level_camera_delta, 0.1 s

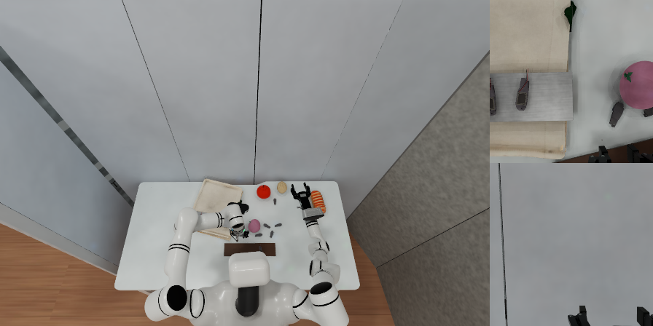R 271 1221 657, -20 -3 98, 98 9 20, 62. L -35 1324 427, 4 99 10, 98 -2 -18, 28. Camera 1403, -1 84 55, 100 1 0

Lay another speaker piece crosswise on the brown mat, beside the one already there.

L473495512499504499501
